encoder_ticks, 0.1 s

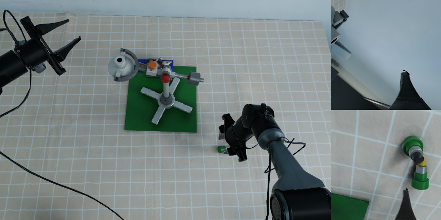R joints 7 98 -61 12 58 74, 294 -232 57, -5 17 -98, -96 -30 0, 44. L joints 9 95 -84 -90 55 -40, 472 195 365, 70 -71 -8, 54 45 70, 42. Camera 32 -47 927, 40 1 -92, 3 -100 0
2130,3166,1348,2184,2713,2885,44,2154,3133,1094,1023,2669,1597,42

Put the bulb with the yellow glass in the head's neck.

2135,3183,1366,2190,2677,2877,45,2154,3133,1094,1023,2669,1597,42
